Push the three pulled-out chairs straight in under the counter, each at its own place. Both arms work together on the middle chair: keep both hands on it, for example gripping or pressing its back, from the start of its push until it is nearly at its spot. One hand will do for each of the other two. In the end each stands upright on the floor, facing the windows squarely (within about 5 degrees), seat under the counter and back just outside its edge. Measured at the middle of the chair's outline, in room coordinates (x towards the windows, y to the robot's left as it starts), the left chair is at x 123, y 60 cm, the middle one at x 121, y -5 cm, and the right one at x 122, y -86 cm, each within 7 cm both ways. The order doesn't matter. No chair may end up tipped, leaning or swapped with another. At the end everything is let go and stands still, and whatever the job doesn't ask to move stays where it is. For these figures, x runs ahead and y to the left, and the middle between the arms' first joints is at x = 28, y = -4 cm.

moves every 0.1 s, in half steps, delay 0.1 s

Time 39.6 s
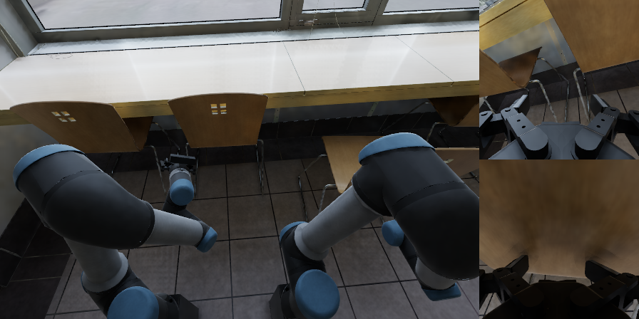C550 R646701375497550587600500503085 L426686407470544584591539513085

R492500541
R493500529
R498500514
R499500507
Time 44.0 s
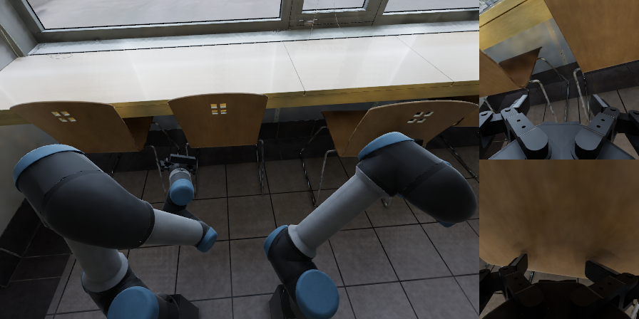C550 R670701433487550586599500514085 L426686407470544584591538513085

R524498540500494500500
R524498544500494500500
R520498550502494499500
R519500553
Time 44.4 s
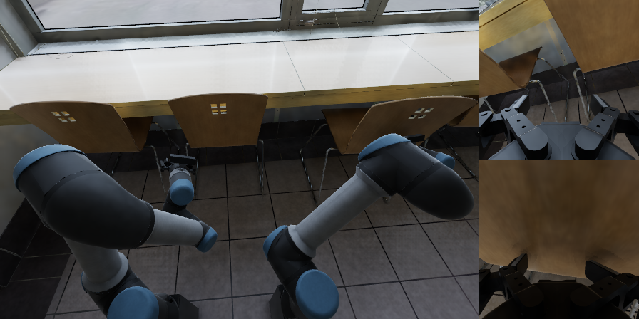C550 R675701439485550585598500517085 L426686407470544584591538513085

R515498557
R511498559499498498500
R505498559
R503500560
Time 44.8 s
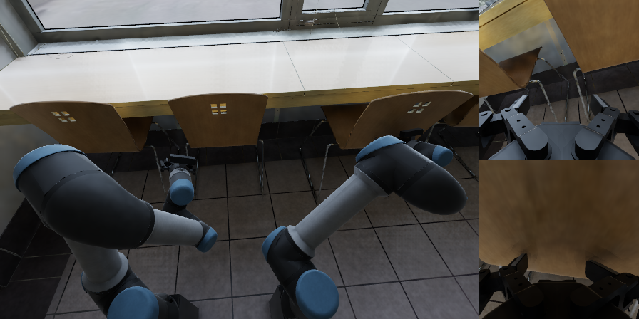C550 R678701449484550585598500519085 L426686407470544584591538513085

R501500561
R499500562
R496500561
R496500561
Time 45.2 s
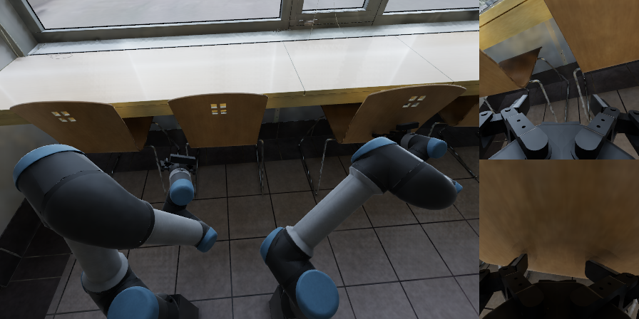C550 R679701460484550585598499519085 L426686407470544584591538513085

R497500556
R496500554
R495500542
R496500530
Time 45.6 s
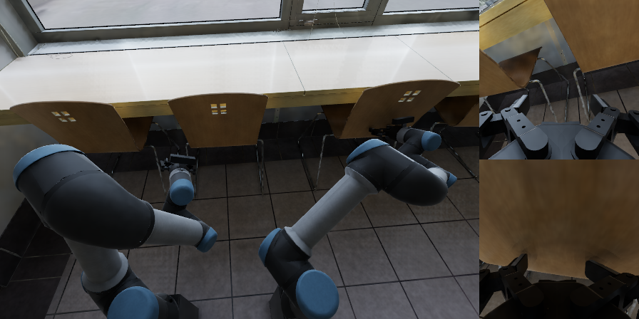C550 R679701469484550585598499519085 L426686407470544584591538513085

R495500513
R496500506
R496500502
R497500503
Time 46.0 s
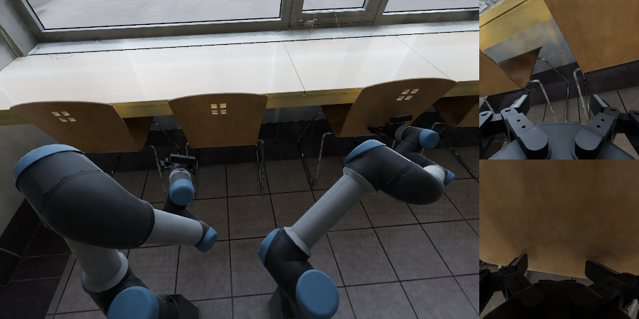C550 R679701472484550585598499519085 L426686407470544584591538513085

R497498503
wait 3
R498498490
R499498478
R501498449
R507494427
R509482397
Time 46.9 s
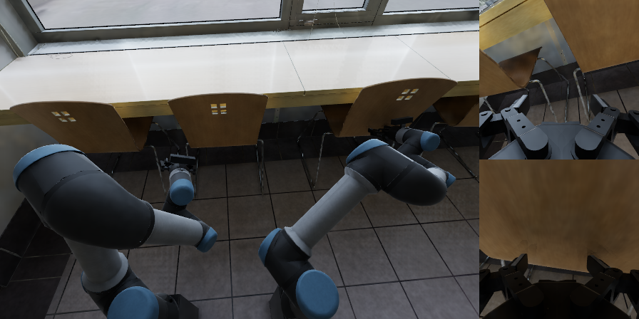C550 R678702467483550585598500520085 L426686407470544584591538513085

R512468381
R512460385
R512462398
R509470432
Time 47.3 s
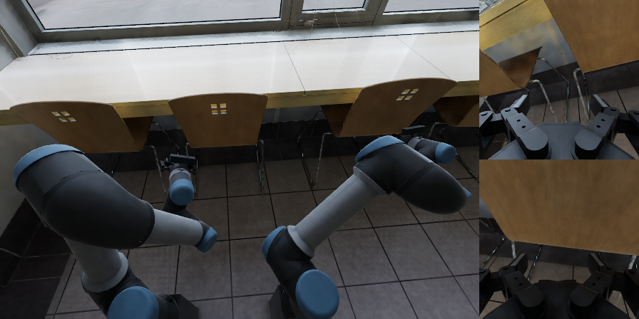C550 R680698447483550585598500520085 L426686407470544584591538513085

R507478451
R505486478
R503492488
R502494495
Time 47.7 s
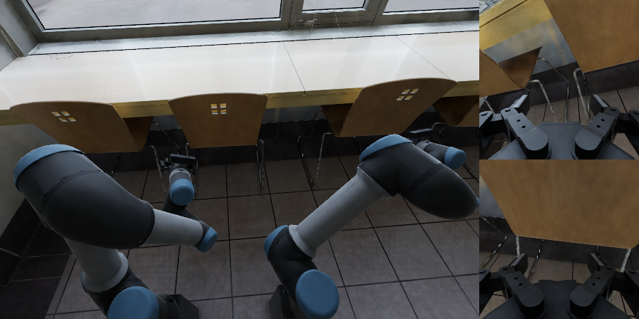C550 R680696440483550585598500520085 L426686407470544584591538513085

R502494495
R503494497
R503494497
R503496497
R501496497
hold
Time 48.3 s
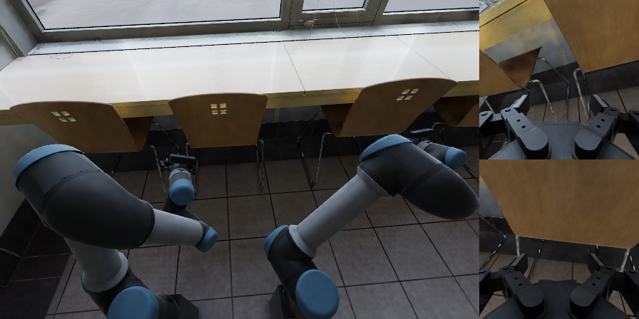C550 R681695440483550585598499520085 L426686407470544584591538513085

hold
hold
hold
hold
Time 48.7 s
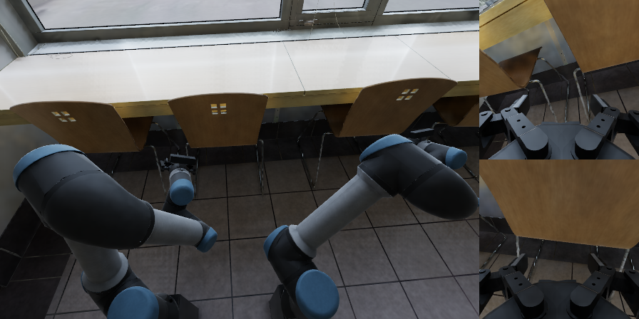C550 R681695440483550585598499519085 L426686407470544584591538513085

hold
hold
hold
hold
